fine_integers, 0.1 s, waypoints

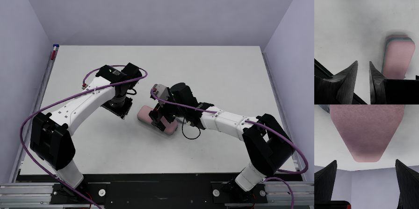R 299 3 88, 38 70 -61, -87 49 1, 93. L 266 144 142, 17 20 -97, 88 -48 5, 18. Camera -169 25 942, 52 -2 -86, 0 -100 2
29905,288,8800,-11540,19743,5823,9280,26556,14354,14163,-26048,-15538,-3786,1789

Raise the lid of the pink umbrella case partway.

29426,-124,6824,-11748,19716,5744,9280,26569,14333,14185,-26111,-15447,-3830,1683
